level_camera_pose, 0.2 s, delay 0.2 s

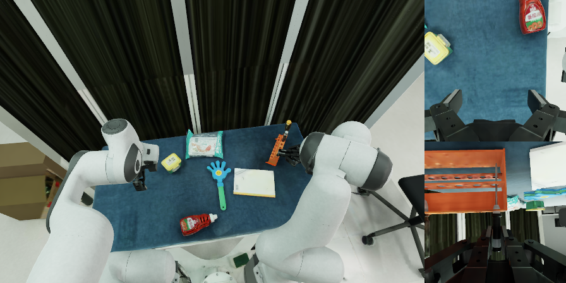R 331 994 610, -87 30 39, -41 -3 -91, 11. L -284 815 395, -1 100 0, 6 0 -100, 85. Camera 1115, -2 82 57, 100 2 0
R583748403413530539459497409011 L429704349499600500506500400085

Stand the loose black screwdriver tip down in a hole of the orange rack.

R583749404414529542456499410000
